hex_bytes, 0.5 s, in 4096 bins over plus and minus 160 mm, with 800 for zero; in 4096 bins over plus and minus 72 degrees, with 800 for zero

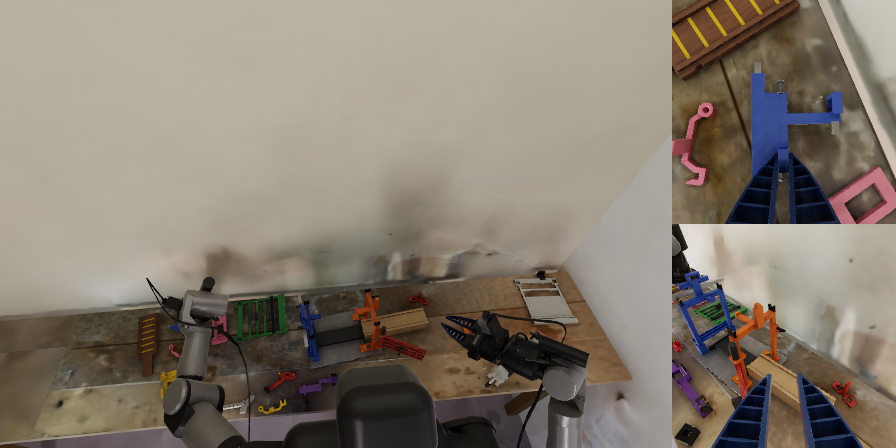R 287 934 420, -72 32 61, 65 0 76, 22. L -538 1152 525, -47 87 17, 26 -4 96, 8. Camera 1203, -2 76 65, 100 3 0

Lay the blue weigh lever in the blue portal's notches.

800800800800800800CB56A18A636D78D81F9A4FFF
